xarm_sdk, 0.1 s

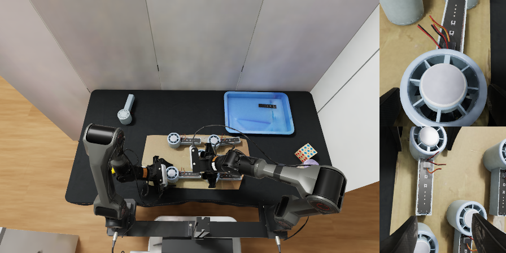R 169 -10 134, 22 40 -89, 96 9 28, 51. L 160 115 21, 12 -77 -63, -99 -17 1, 87. Camera -110 30 1013, 46 1 -89, 2 -100 0
right.set_servo_cartesian([169.5, -10.3, 134.5, 162.5, -21.3, 101.8])
right.set_gripper_position(438)
left.set_servo_cartesian([160.1, 115.1, 21.5, 179.1, -50.8, -79.6])
left.set_gripper_position(738)

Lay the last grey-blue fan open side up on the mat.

right.set_servo_cartesian([181.6, -21.5, 163.3, 148.7, -25.4, 111.6])
right.set_gripper_position(445)
left.set_servo_cartesian([161.6, 114.9, 39.2, 180.1, -52.5, -80.3])
left.set_gripper_position(739)
